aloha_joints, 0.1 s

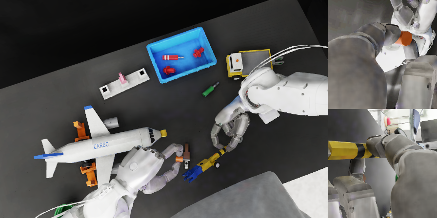R joints 85 -45 -35 81 -57 37 18, 259 -134 73, -87 39 -30, -44 -35 83, 11, tips -38 -89 191, -36 -107 192, -19 -80 96, 0 -82 92, 20 -87 81. L joints 54 -64 -2 119 -108 -25 3, 276 10 185, -9 -76 -64, 89 -35 30, 9, tips -38 92 190, -38 109 193, -17 78 100, 1 80 93, 21 83 84. Camera 256 60 998, 19 -7 -98, -35 -94 0
[0.950, -1.117, -0.034, 2.078, -1.880, -0.432, 0.052, 0.10, -0.038, 0.092, 0.190, -0.038, 0.109, 0.193, -0.017, 0.078, 0.100, 0.001, 0.080, 0.093, 0.021, 0.083, 0.084, 1.488, -0.793, -0.610, 1.409, -1.003, 0.644, 0.319, 0.11, -0.038, -0.089, 0.191, -0.036, -0.107, 0.192, -0.019, -0.080, 0.096, 0.000, -0.082, 0.092, 0.020, -0.087, 0.081]

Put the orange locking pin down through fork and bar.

[1.154, -0.966, -0.176, 1.968, -1.927, -0.500, 0.203, 0.00, -0.038, 0.091, 0.190, -0.038, 0.109, 0.193, -0.017, 0.078, 0.100, 0.001, 0.080, 0.093, 0.021, 0.083, 0.084, 1.488, -0.793, -0.610, 1.409, -1.003, 0.644, 0.319, 0.00, -0.038, -0.089, 0.191, -0.036, -0.107, 0.192, -0.019, -0.080, 0.096, 0.000, -0.082, 0.092, 0.020, -0.088, 0.081]
